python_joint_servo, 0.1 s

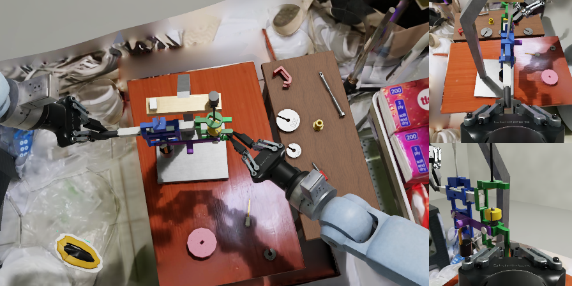R joints -50 35 -25 105 41 9 8, 471 -76 218, 75 61 -27, 64 -77 1, 10. L joints -20 -33 60 -88 -32 19 64, 483 171 285, -2 -51 -86, -100 3 1, 13. Camera 108 6 1352, 30 -4 -95, -13 -99 0
right.servo_j([-0.871, 0.613, -0.445, 1.826, 0.722, 0.165, 0.144])
right.gripper.move(0.010)
left.servo_j([-0.349, -0.573, 1.054, -1.529, -0.558, 0.334, 1.125])
left.gripper.move(0.013)

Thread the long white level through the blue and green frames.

right.gripper.move(0.009)
left.servo_j([-0.349, -0.583, 1.052, -1.537, -0.561, 0.346, 1.118])
left.gripper.move(0.000)
